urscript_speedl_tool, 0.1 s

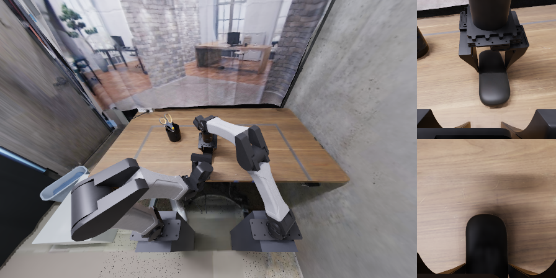R -12 597 457, 2 95 30, 100 0 -7, 60. L -41 602 337, 9 45 89, 99 5 -13, 47. Camera 634, -1 73 69, 100 1 0

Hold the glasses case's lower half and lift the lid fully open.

speedl(in_tool([0.000, 0.000, 0.000, 0.00, 0.00, 0.00]), a=5) # right
rq_move(188) # right
speedl(in_tool([-0.009, 0.026, 0.010, 0.02, 0.06, 0.03]), a=5) # left
rq_move(96) # left
